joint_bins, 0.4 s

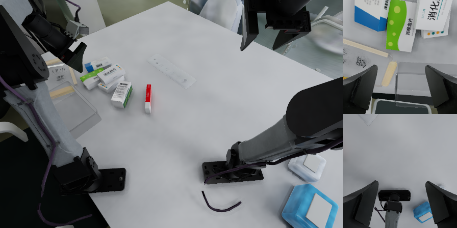R joints -11 85 110 -88 -4 -9, 271 -273 319, 46 -1 -89, -2 -100 0, 87. L joints 19 126 119 -72 18 61, 440 354 131, 28 -24 -93, -69 -73 -2, 87. Camera -83 -2 552, 52 -6 -85, -7 -100 3

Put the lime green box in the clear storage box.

128 128 128 128 128 128 255 129 148 133 135 130 145 255
